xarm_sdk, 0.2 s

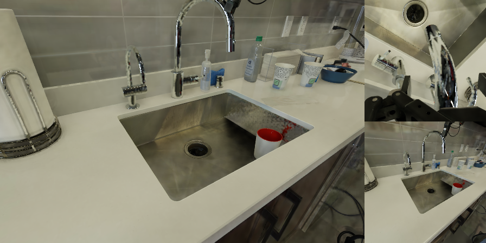R 610 155 319, 7 34 -94, -67 71 21, 84. Camera 117 606 329, 73 -44 -52, -51 -86 2
arm.set_servo_cartesian([610.3, 154.6, 318.8, 167.2, 16.1, -140.5])
arm.set_gripper_position(850)

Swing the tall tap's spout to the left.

arm.set_servo_cartesian([612.2, 156.0, 318.9, 167.0, 16.2, -140.8])
